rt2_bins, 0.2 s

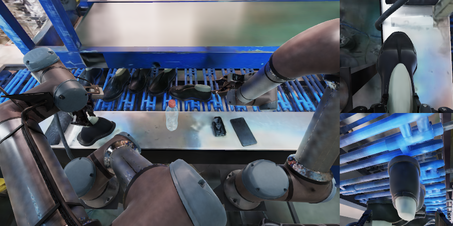R 530 -244 89, 31 77 -56, -92 38 0, 87. L 234 338 202, 0 -2 -100, 100 -7 0, 37. Camera -117 -3 774, 56 1 -83, 1 -100 -1

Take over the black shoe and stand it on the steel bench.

0 128 128 128 128 129 128 0 128 120 123 132 128 128 254
